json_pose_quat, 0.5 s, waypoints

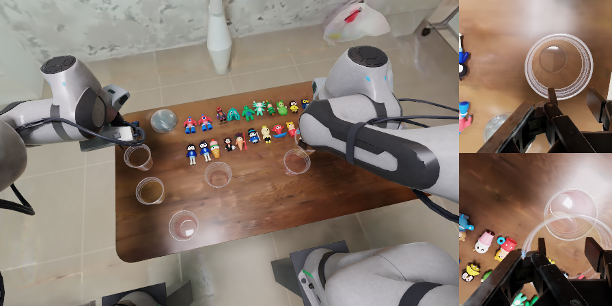R 385 -323 192, -1 0 -100, -57 82 1, 49. L 520 253 143, -6 -2 -100, -6 100 -1, 40. Camera 119 -12 852, 39 -8 -92, -21 -98 0
{"right": {"position": [0.385, -0.323, 0.192], "rotation": [0.006, 0.298, -0.955, -0.003], "gripper": 0.049}, "left": {"position": [0.520, 0.253, 0.143], "rotation": [0.032, 0.029, -0.999, 0.008], "gripper": 0.040}}

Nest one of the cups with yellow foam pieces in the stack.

{"right": {"position": [0.377, -0.300, 0.195], "rotation": [0.002, 0.261, -0.965, 0.000], "gripper": 0.050}, "left": {"position": [0.519, 0.247, 0.142], "rotation": [0.003, 0.003, -1.000, 0.002]}}
